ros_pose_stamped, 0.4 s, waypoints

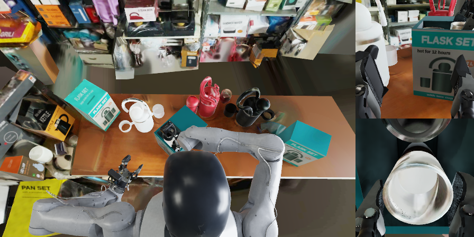R 394 42 211, 24 24 -94, 71 -71 0, 72. L 281 263 230, 81 -53 26, -55 -84 0, 75. Camera 54 25 1272, 41 2 -91, 1 -100 -1
right_pose: {position: {x: 0.3943, y: 0.0419, z: 0.2111}, orientation: {x: -0.910, y: -0.377, z: -0.161, w: 0.068}}
right_gripper: {position: 0.0721}
left_pose: {position: {x: 0.2809, y: 0.2631, z: 0.2298}, orientation: {x: 0.582, y: -0.171, z: 0.761, w: 0.228}}
left_gripper: {position: 0.0753}

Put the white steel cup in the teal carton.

right_pose: {position: {x: 0.3934, y: 0.0425, z: 0.1969}, orientation: {x: -0.909, y: -0.375, z: -0.167, w: 0.065}}
right_gripper: {position: 0.0313}
left_pose: {position: {x: 0.2807, y: 0.2631, z: 0.2299}, orientation: {x: 0.583, y: -0.171, z: 0.761, w: 0.227}}
left_gripper: {position: 0.0754}
